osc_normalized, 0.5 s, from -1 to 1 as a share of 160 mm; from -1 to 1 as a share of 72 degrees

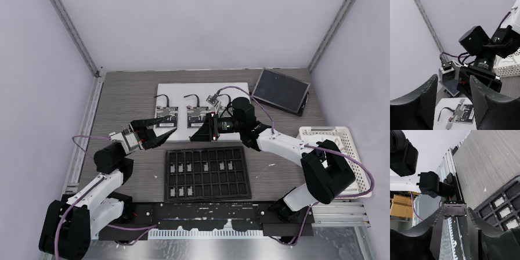R 231 36 215, 6 98 -18, 58 -18 -80, 28. L 207 107 349, 23 -85 47, -81 -43 -39, 41. Camera -168 15 963, 50 2 -87, 0 -100 -2

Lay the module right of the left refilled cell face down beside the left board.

[0.062, 0.108, 0.501, 0.153, 0.200, 0.165, 0.62, 0.003, 0.001, -0.003, 0.001, 0.002, 0.001, 0.08]
